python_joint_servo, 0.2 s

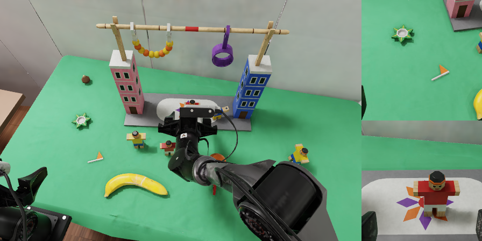R joints 55 117 -58 70 -43 -41, 385 -7 103, 86 14 -49, 17 -99 1, 80. L joints 1 1 -29 -2 69 -2, 99 302 240, 80 -1 -60, 2 -100 4, 100. Camera 10 -66 724, 49 11 -86, 21 -98 0
right.servo_j([0.956, 2.048, -1.019, 1.229, -0.747, -0.713])
right.gripper.move(0.080)
left.servo_j([0.020, 0.012, -0.499, -0.029, 1.207, -0.028])
left.gripper.move(0.100)

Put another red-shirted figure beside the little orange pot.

right.servo_j([0.915, 2.067, -1.038, 1.176, -0.711, -0.691])
